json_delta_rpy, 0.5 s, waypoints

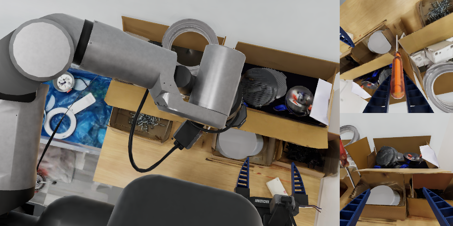R 243 -217 145, 96 13 -26, 12 -99 -5, 102. L 335 -68 241, 14 -11 -98, 46 89 -4, 23. Camera 120 -5 1146, 19 4 -98, 23 -97 0

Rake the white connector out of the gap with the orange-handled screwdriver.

{"left": {"position": {"x": 64.6, "y": -1.1, "z": -7.3}, "rotation": {"roll": 0.1, "pitch": 0.0, "yaw": 3.6}, "grip": 0.00}}
